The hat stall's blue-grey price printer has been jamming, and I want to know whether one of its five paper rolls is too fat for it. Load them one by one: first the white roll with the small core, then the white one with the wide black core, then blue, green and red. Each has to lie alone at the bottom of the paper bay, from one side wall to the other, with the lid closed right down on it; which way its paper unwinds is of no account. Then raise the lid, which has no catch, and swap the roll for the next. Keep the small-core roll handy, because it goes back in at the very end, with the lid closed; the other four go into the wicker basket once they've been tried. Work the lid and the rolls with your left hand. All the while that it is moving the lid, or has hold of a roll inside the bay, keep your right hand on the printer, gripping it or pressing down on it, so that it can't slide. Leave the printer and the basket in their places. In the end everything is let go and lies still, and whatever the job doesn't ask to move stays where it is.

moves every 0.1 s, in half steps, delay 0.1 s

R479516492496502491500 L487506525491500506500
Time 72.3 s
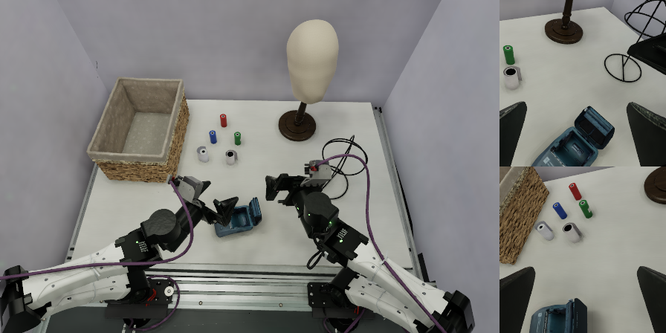C559 R521684355472515595591536521097 L479679341557502582581481444096

R461534483494504480500 L474514550483500513500
R444546477492506471500 L464516574480498518500
R445546478492510467500 L469506577479502515500
R454530483497514467500 L481504568482506510500
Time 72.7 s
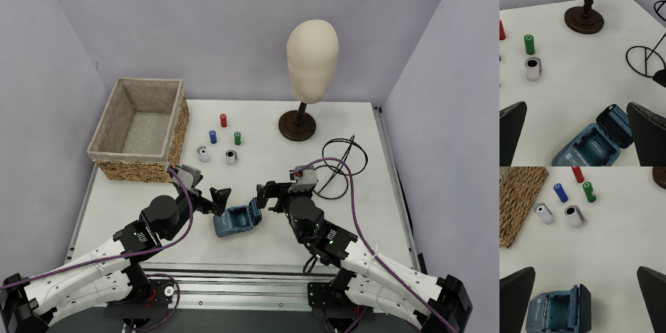C559 R512695350472526592594524522097 L472684353550515585586485452096

R457510485502516471500 L486508564483506508500
R456500487506518475481 L488512565487504506494
R456508487504518474481 L488510568490504505494
R459514486504518474467 L488510573495500504491
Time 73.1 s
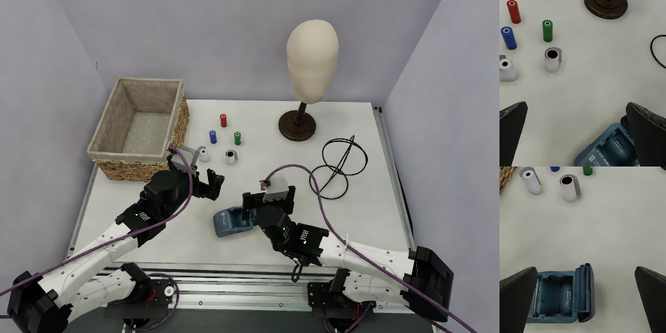C559 R503701346478532592598506521079 L467691363547528584588484456091

R460514485504516474480 L487510574499500506494
R458514484506516475468 L490512574504498505491
R457514483506514475481 L490506576508496503494
R455516482506514475469 L491504579513494501492
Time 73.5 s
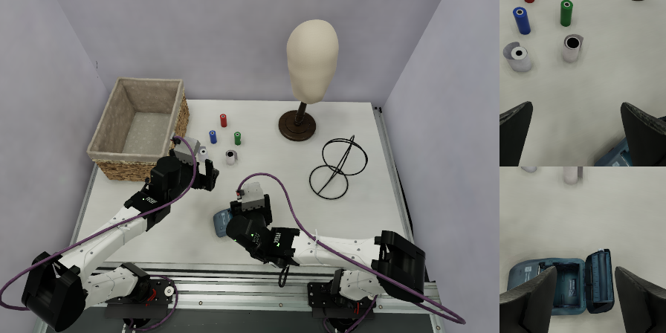C559 R496707343484536592598492520049 L463700372542537583591486460083

R455518482506514475481 L492504582516492501495
R455522482509514475471 L491506584519490500492
R456524480510514473483 L488510584522490499495
R458528481511512471481 L482514583523488500492
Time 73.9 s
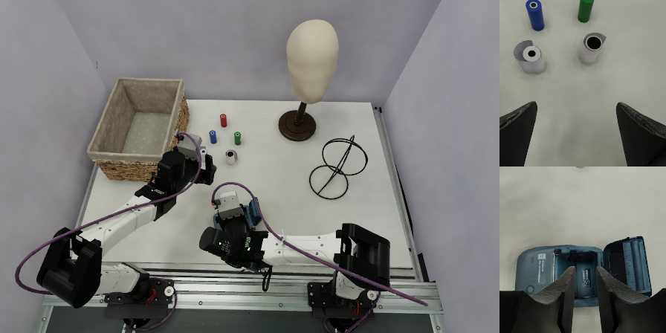C559 R487714340491539591596478518014 L461710380537541584593489465074

R459526482511512471493 L479518579525486501495
R479510489510510480500 L482504559523488500500
R488508493512510481500 L480504551523488500500
R496504495512510481500 L481498547525488501500
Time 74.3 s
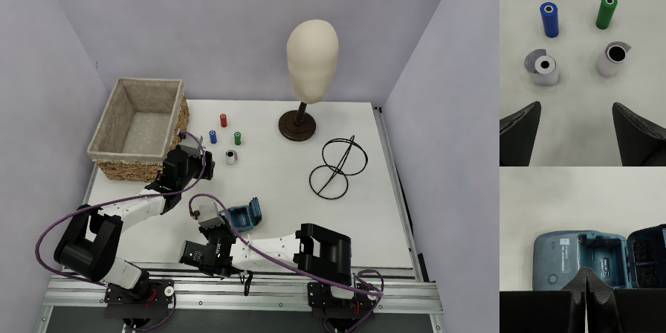C559 R480724336499541591592464517000 L459718389532538587595492469068

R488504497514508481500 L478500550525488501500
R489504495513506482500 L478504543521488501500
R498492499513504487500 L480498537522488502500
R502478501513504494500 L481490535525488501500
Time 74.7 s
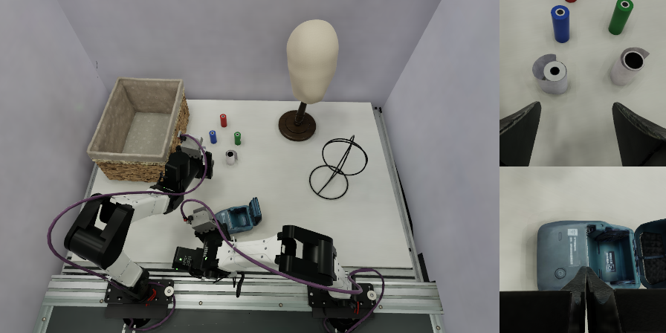C559 R478728335504541591589457516000 L457722393528534590596495472068

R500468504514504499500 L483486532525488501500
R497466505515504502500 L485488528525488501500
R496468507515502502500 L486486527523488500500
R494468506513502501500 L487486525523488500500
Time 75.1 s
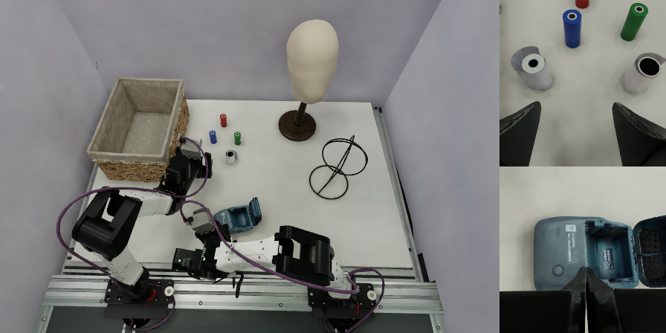C559 R478729335506541591588455515000 L455724396524529593597498476068

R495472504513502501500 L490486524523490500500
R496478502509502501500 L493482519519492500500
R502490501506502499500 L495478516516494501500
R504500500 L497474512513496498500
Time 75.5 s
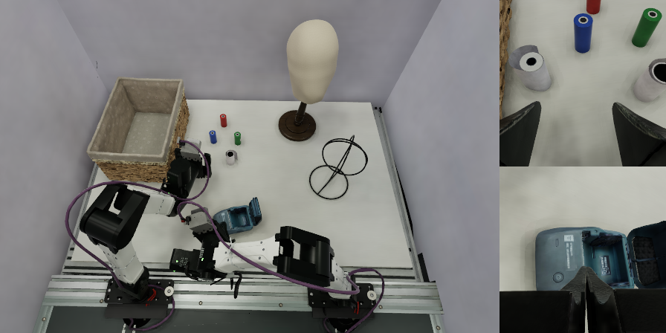C559 R477724336506536593589455511000 L453726398519524595598500480068

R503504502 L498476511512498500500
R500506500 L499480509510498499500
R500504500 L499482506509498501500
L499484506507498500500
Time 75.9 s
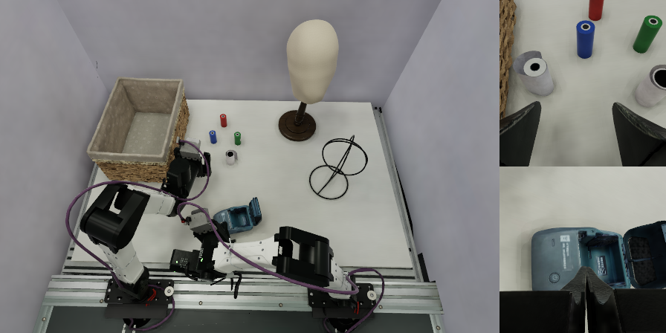C559 R478725336507535593588454511000 L453724399519522596598500481068

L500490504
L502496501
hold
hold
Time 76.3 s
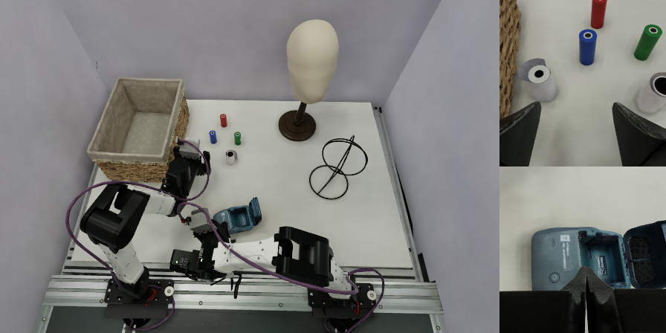C559 R478725336507535593588454511000 L453723399518519597598501482068

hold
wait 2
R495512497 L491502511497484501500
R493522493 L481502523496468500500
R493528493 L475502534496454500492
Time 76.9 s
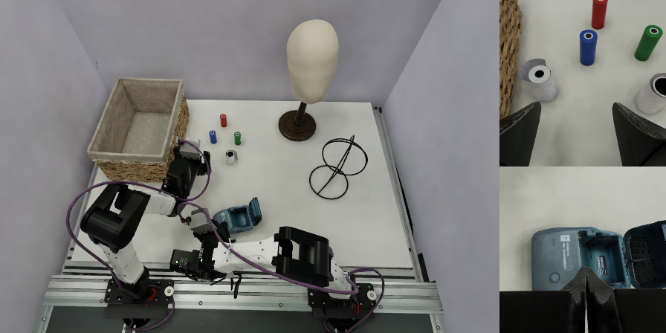C559 R478725336507535593588454511000 L452724399514519597599502486068

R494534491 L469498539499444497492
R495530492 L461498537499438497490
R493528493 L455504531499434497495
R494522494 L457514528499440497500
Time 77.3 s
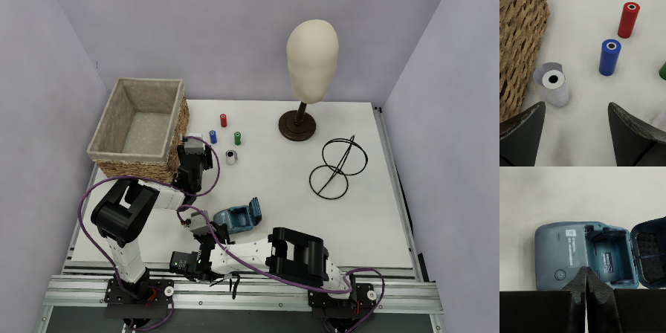C559 R477729335508535593588453510000 L450724405490519598599502510057

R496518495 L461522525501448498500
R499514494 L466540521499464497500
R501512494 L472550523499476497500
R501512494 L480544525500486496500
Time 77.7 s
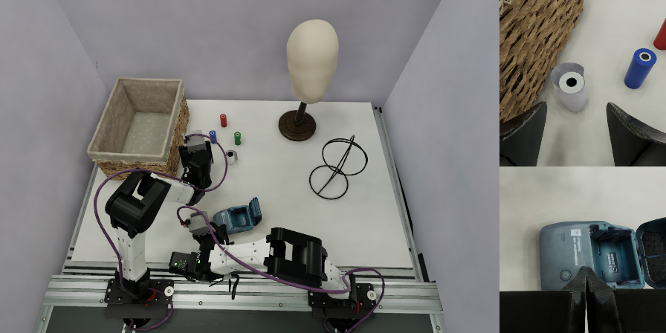C559 R477730336507535593588454510000 L446729408473520594596504527057

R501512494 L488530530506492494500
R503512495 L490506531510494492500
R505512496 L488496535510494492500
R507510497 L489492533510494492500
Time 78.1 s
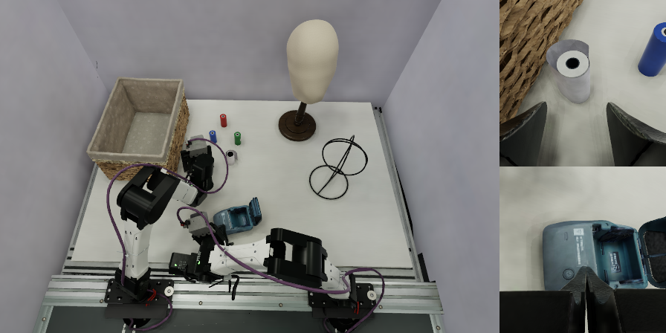C559 R476730335507535593589455511000 L445738409470521593595506530057

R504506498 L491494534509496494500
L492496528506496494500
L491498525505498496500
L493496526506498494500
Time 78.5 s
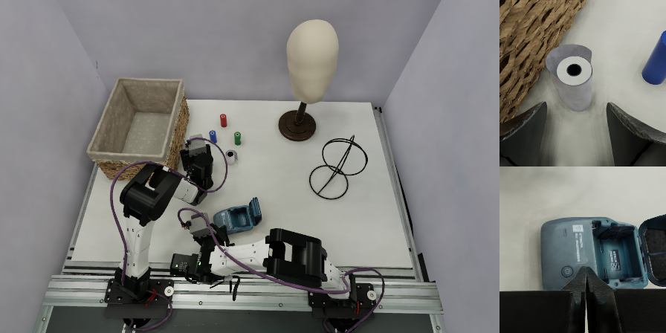C559 R477731335507535593588454511000 L444739411469520593595504531057

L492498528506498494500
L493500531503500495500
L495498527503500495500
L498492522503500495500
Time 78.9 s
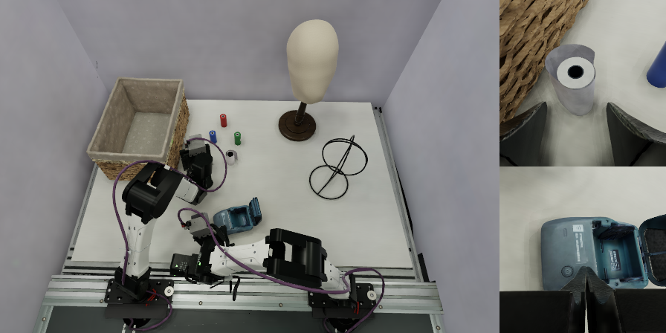C559 R477731335507535593588455511000 L443741413468520593595504532057

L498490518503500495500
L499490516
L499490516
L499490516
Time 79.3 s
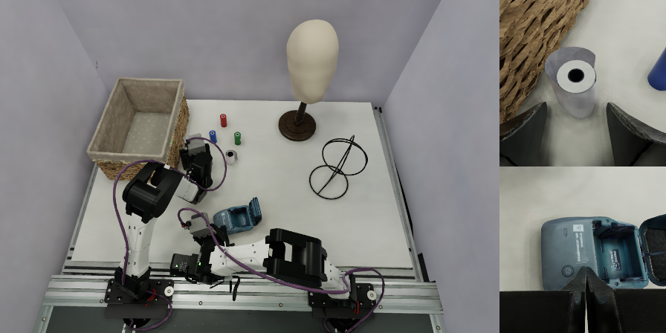C559 R477731335507535593588455511000 L443741414468519593595503532057

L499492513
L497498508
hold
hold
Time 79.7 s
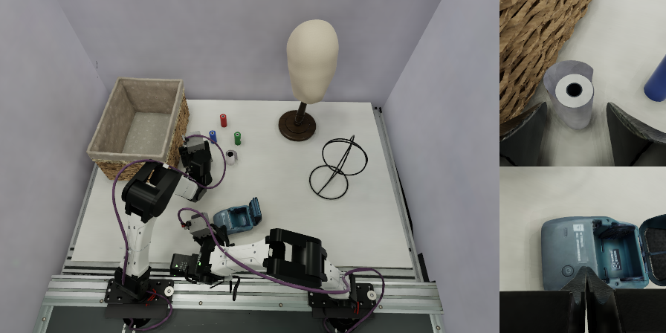C559 R477731335507536593588455511000 L443739415468518593595501532057

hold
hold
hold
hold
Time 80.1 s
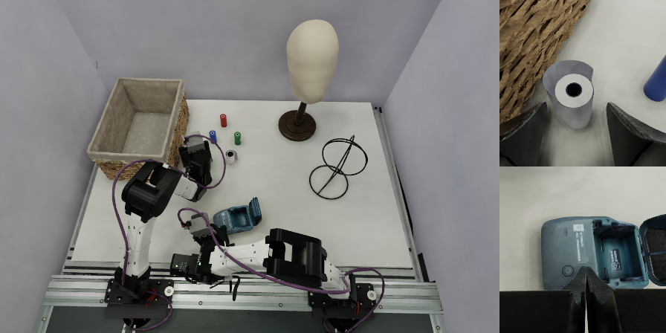C559 R477731335507536593588455511000 L443740415469519593595501532057

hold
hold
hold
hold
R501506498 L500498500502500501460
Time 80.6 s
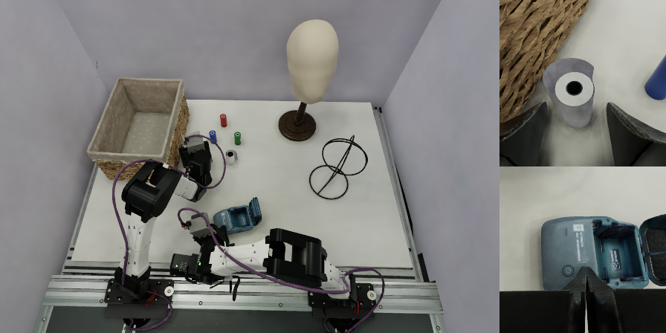C559 R477731335507536593588455511000 L443740415468519593595501532057

R502514497 L500498500502500501460
R502520497 L500468500500500500465
R503524495 L500438500500500500485
R503526495 L500418500500500500485
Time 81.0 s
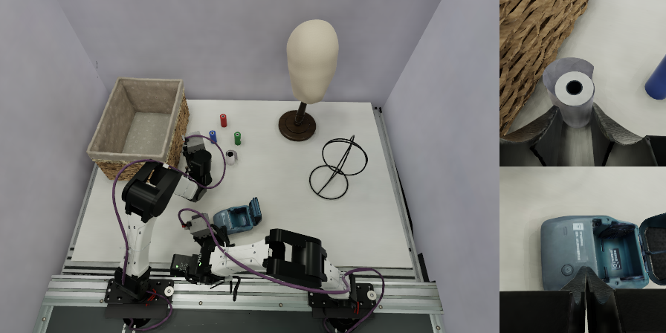C559 R477731335507535593589455511000 L443740415468520593595502532026

R504534493 L509404489489504495485
R505542491 L519394481480506490490
R506548490 L534410460467510484490
R508556491494500499500 L546434437457510483490
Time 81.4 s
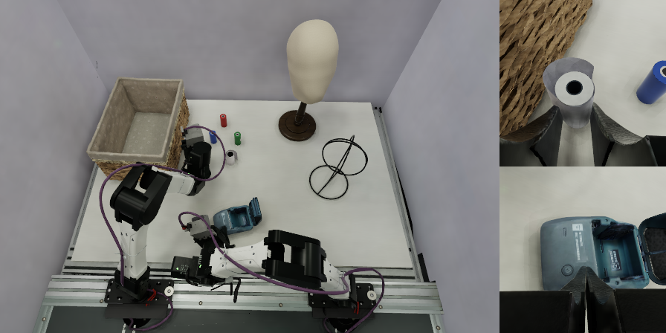C559 R477731334507532595589455509000 L444730414470526592595503531026

R509564489489500498500 L554468416448512485490
R510570487488500497500 L561492401443514486490
R511576486485500498500 L562502395442514488490
R511584486483500497500 L559496393443512486490
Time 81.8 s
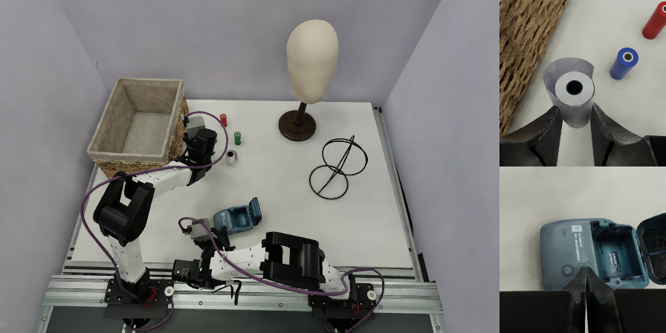C559 R477731334506526596589455507000 L452722407477546586597500525026

R511584486480500497500 L557484396447510484490
R513584487476500497500 L555474395448510482490
R513584487473500498500 L553468394448510482490
R513584487472500497500 L553466392448510482490
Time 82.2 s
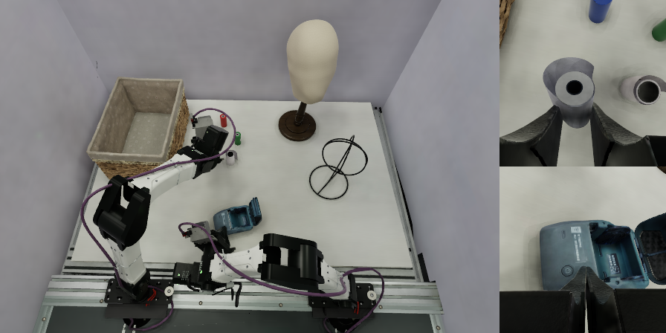C559 R477731334506522597589455505000 L463722394488570571598499519026

R511584486470500495500 L551464391448510482490
R511584486470500495500 L549468387448510482490
R511584486470500495500 L545474382447510484490
R511584486470500495500 L541480380447510484490
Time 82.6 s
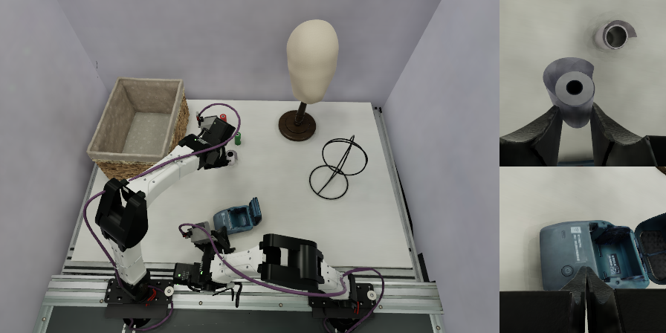C559 R477731334505521598589455505000 L471715383499583555599492515026

R513584487470500495500 L538484378446510485490
R513584487470500495500 L537486379448508485490
R513584487470500495500 L535488378448508485490
R511584486470500495500 L533490377450506486490
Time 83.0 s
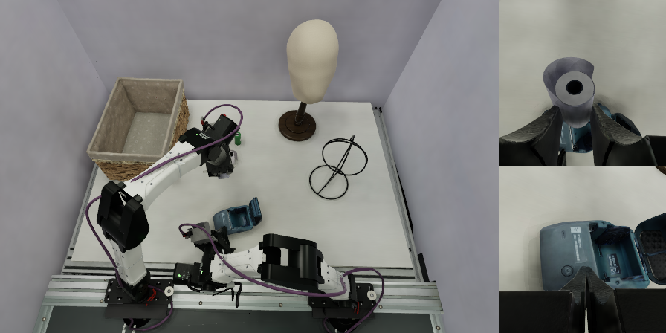C559 R477731334505521598589455505000 L477712371508592539598486513026

R511584486470500495500 L533490377451506484490
R511584486470500495500 L533490377452506482490
R513584487470500495500 L534494380453504481490
R513584487470500495500 L534498380454504479490
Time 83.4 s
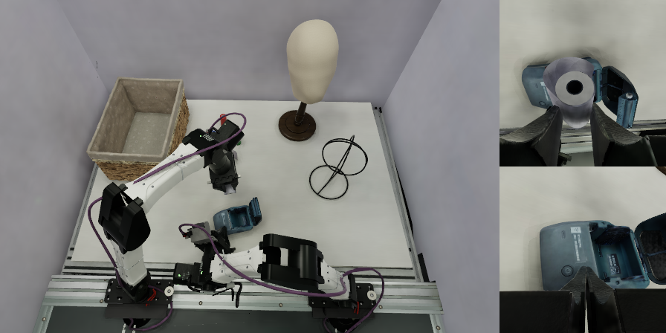C559 R477731334505521598589455505000 L483711357516597519597481513026

R513584487470500495500 L531522392454502479490
R513584487470500495500 L527538406456500480490
R511584486468500494500 L520528433468498483490
R511584486468500494500 L522526460482500484490
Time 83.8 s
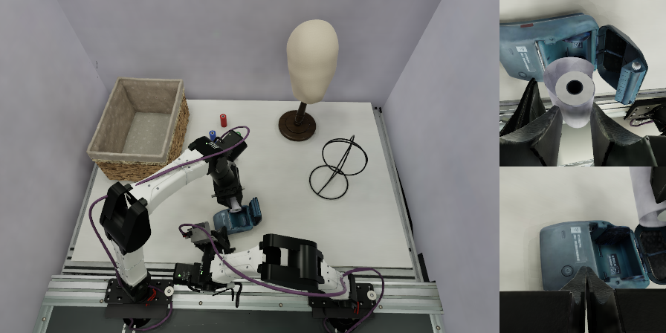C559 R477731334505521598589455505000 L487717344524597497595476518026

R511584486468500494500 L522526476491500488490
R511584486468500494500 L516530482495502492490
R511584486468500494500 L513532482495502497490
R511584486468500494500 L512528481494502499490
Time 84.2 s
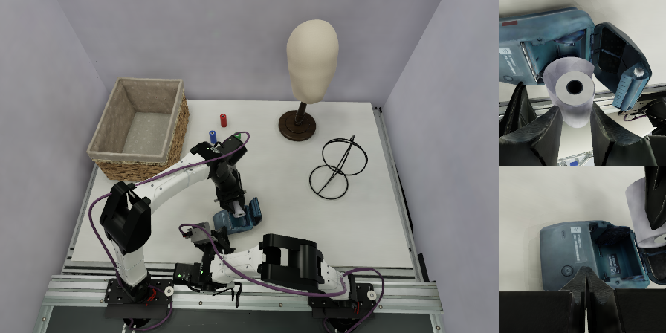C559 R477731334505521598589455505000 L490720343529596497594472519026

R511584486468500494500 L510530480494502499490
R511584486468500494500 L504532479493502500490
R511584486468500494500 L502534478492502502490
R511584486468500494500 L504532479492502502490
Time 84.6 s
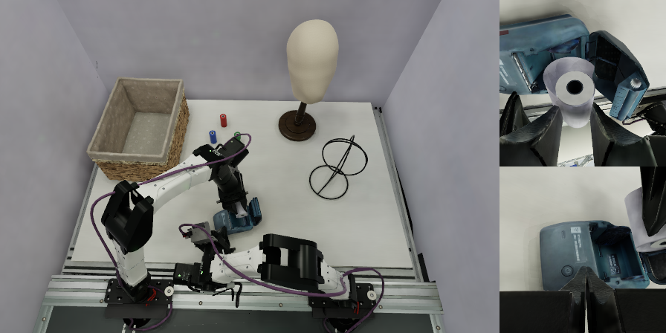C559 R477731334505521598589455505000 L491722344530595497594471519025

R511584486468500494500 L504530479492502502490
R511584486468500494500 L500526477492502502490
R511584486468500494500 L497520475492502502490
R511584486468500494500 L497514475492502502490
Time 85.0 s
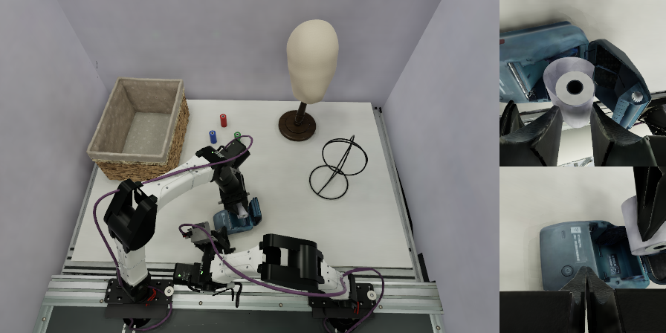C559 R477731334505521598589455505000 L492725344530595497594471519025

R511584486468500494500 L497514475492502502490
R511584486468500494500 L495512474492502502490
R511584486468500494500 L495512474492504502490
R511584486468500494500 L496510476492502502490
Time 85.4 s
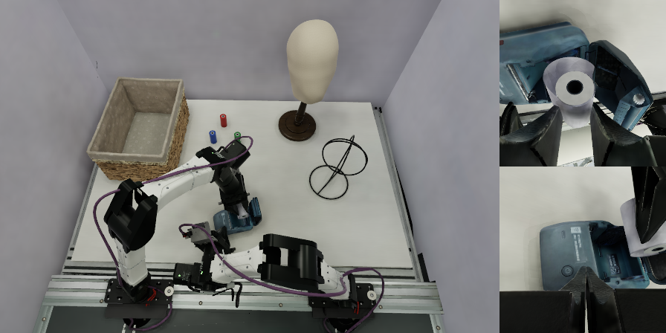C559 R477731334505521598589455505000 L492726343530595496594472519025

R511584486468500494500 L497502486
R511584486468500494500 L498500492
R511584486468500494500 L496500495
R511584486468500494500 L495500497
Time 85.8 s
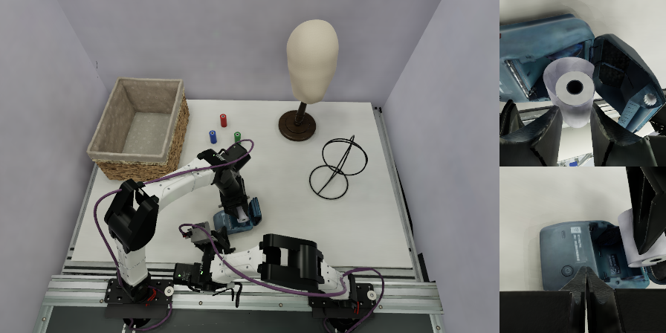C559 R477731334505521598589455505000 L492727341530595494594472519025

R511584486468500494500 L497500498
R511584486468500494500
R509584485468500494500
R511584486468500494500
R509584485468500494500
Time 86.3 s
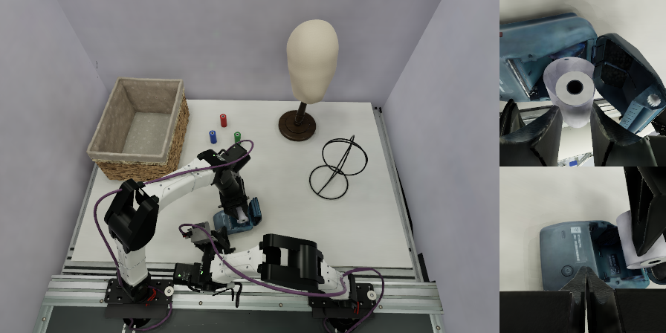C559 R477731334505521598589455505000 L492727341529595493594472520025

R511584486468500494500
R511584486468500494500
R511584486468500494500
R511584486468500494500
R509584485468500494500
R511584486468500494500
R511584486468500494500
R511584486468500494500
R511584486468500494500
R509584485468500494500 L497502501499502502490
R511584486468500494500 L495508497496502502490
R511584486468500494500 L493510496495502504490
R511584486468500494500 L495508497
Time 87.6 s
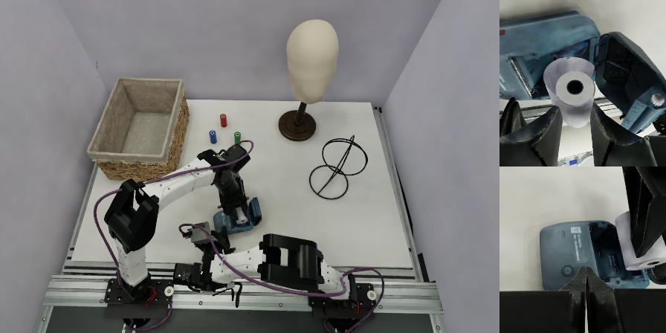C559 R477731334505521598589455505000 L491727340529596492594473520025

R511584486468500494500 L498508496
R511584486468500494500 L499508497
R511584486468500494500 L500508500
R509584485468500494500 L500508500
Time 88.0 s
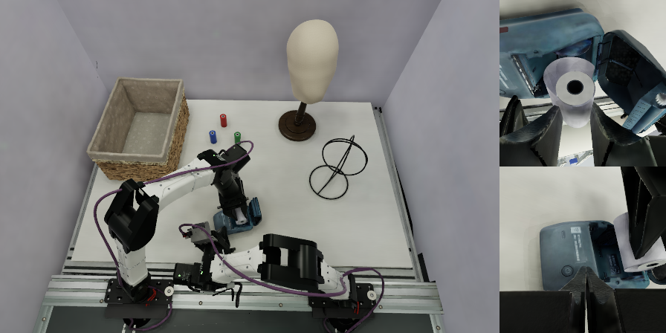C559 R477731334505521598589455505000 L491727340528596492595474520025

R509584485468500494500 L500508500
R511584486468500494500 L500506500
R511584486468500494500
R511584486468500494500
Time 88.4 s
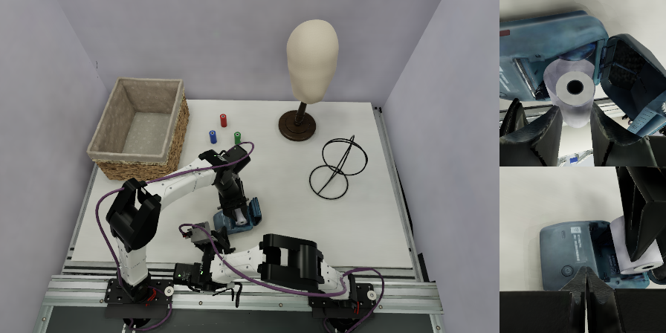C559 R477731334505521598589455505000 L491728340527596490595475520025

R511584486468500494500
R511584486468500494500
R511584486468500494500
R511584486468500494500
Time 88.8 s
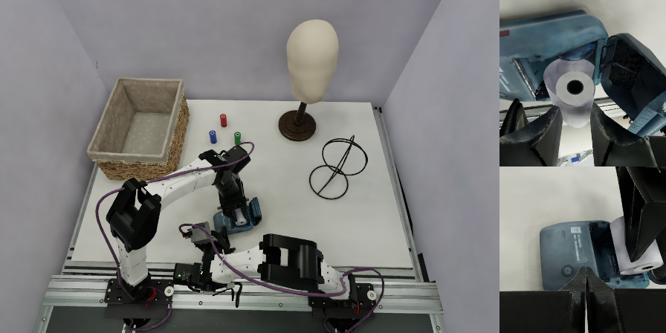C559 R477731334505521598589455505000 L491728340527596490595475519025

R511584486468500494500
R509584485468500494500
R509584485468500494500
R509584485468500494500
R511584486468500494500
R511584486468500494500
R511584486468500494500
R511584486468500494500
R511584486468500494500
R511584486468500494500
R511584486468500494500
R511584486468500494500
R511584486468500494500
R509584485468500494500
R511584486468500494500 L500514500498500503490
R511584486468500494500 L498528499494500506490
R511584486468500494500 L498540499493500507490
R509584485468500494500 L498546499492500509490
R509584485468500494500 L498538499494500506490
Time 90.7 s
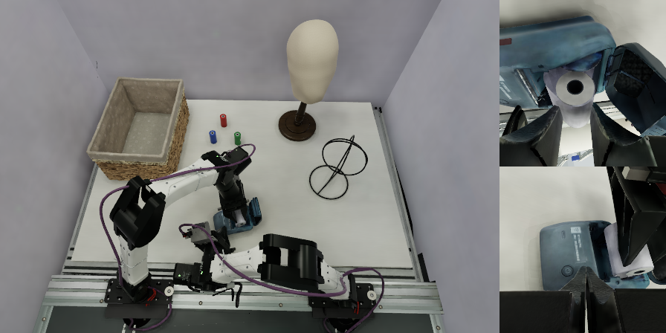C559 R477731334505521598589455505000 L490732339524596487596478520025

R511584486468500494500 L500530500
R511584486468500494500 L502524501
R511584486468500494500 L502526501
R511584486467500496500 L498530499
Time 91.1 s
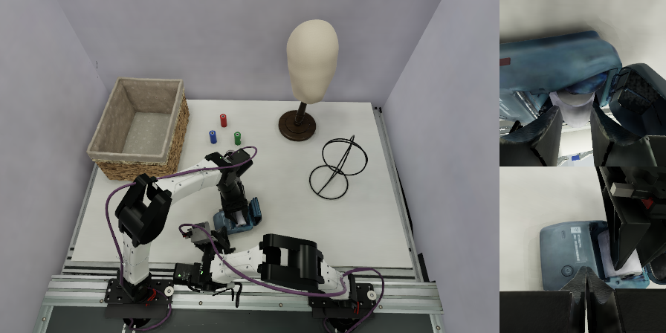C559 R477731334505521598589455505000 L491735340524596486596479520025

R511584486468500494500 L496534495
R511584486468500494500 L494532494
R511584483468500494500 L492526490
R509584485468500494500 L490522489
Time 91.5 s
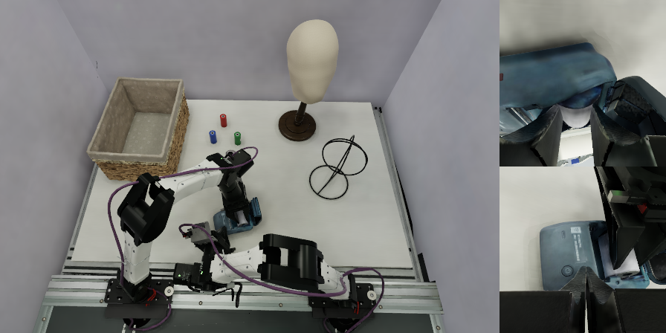C559 R477731334505521598589455505000 L492737341525596487596478520025

R509584485468500494500 L488520488
R511584486468500494500 L488518488
R511584486468500494500 L488518488
R511584486468500494500 L490516489
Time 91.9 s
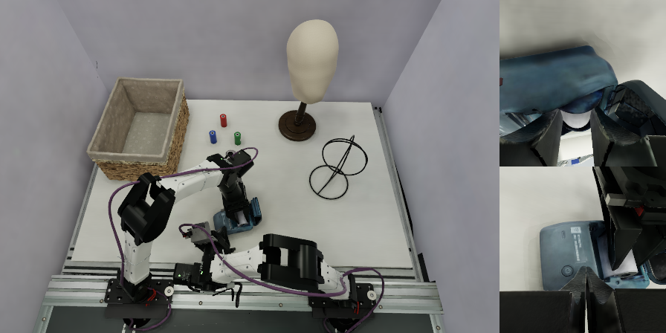C559 R477731334505521598589455505000 L492739340524596487596479520025

R511584486468500494500 L493510493
R511584486468500494500 L498506496
R511584486468500494500
R511584486468500494500
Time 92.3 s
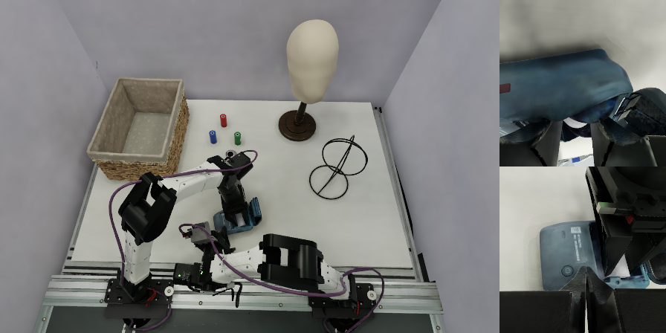C559 R477731334505521598589455505000 L491740340523596485596480520025

R511584486468500494500
R511584486468500494500 L500500500500498500507
R511584486468500494500
R511584486468500494500 L500500500500498500514
R511584486468500494500 L500498500500500500509
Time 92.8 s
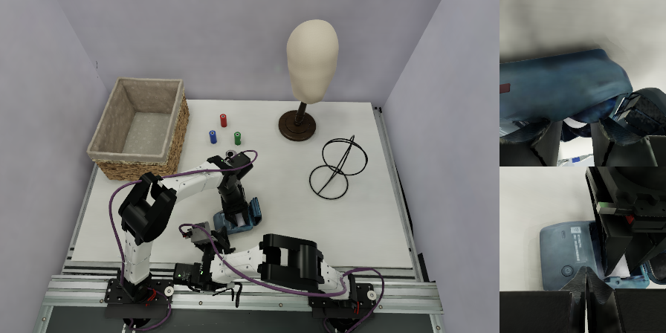C559 R477731334505521598589455505000 L491740340523596485596480520026

R511584486468500494500 L497494501502500501506
R511584486468500494500 L494488499
R509584485468500494500 L490458501
R509584485468500494500 L486426501503500502500
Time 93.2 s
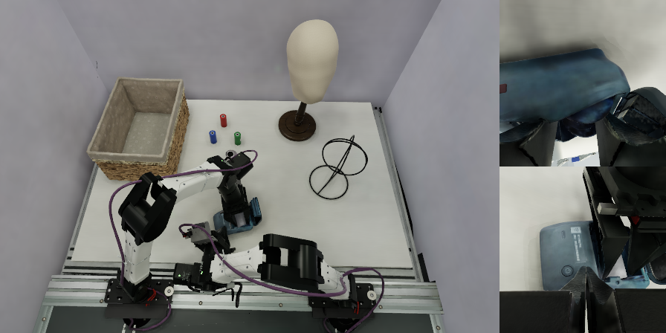C559 R477731334505521598589455505000 L491740340524596485596479520034

R511584486468500494500 L488396512518502502507
R511584486468500494500 L494368525534504502507
R511584486468500494500 L500356538549508500513
R509584485468500494500 L503358542556510501509
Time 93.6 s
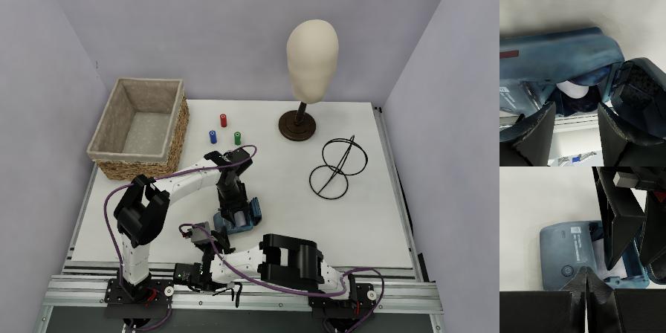C559 R477731334505521598589455505000 L490728342522597493596480519042

R511584486468500494500 L513380536553514505513
R511584486468500494500 L518402535549514509508
R511584486468500494500 L537430535541516509510
R511584486468500494500 L552448534536516510506
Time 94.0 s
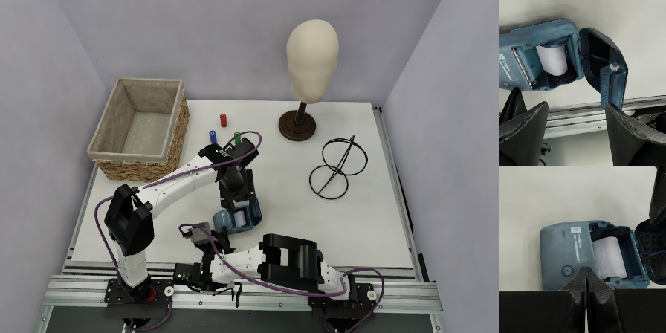C559 R477731334505521598589455505000 L494714345521597513597477508056

R511584486468500494500 L553484533528516512507
R511584486468500494500 L546516528520516517500
R509584485468500494500 L523546519513516520500
R509584485468500494500 L512556519513518517500
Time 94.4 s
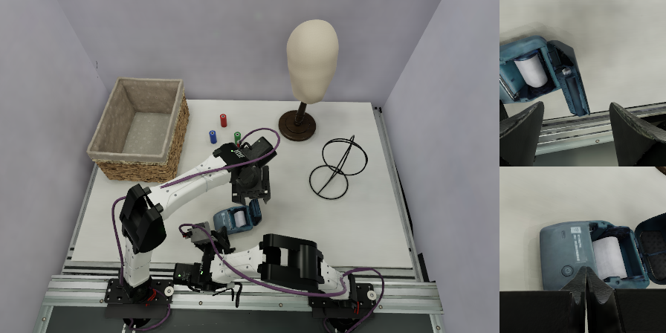C559 R477731334505521598589455505000 L502715348518596519598481499063

R511584486468500494500 L500552519512520515500
R511584486468500494500 L496550518514522511500
R511584486468500494500 L475528513514526508500
R509584485468500494500 L460504508515530507500
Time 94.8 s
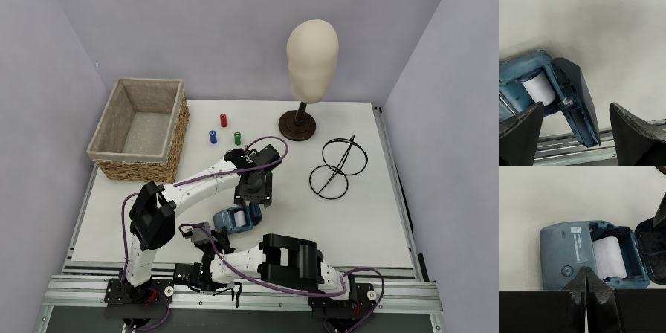C559 R477731334505521598589455505000 L501725348512597519599490489063

R511584486468500494500 L443476505515538502500
R511584486468500494500 L432444503519546495500
R511584486468500494500 L416442502518552497500
R511584486468500494500 L406460496513554506500
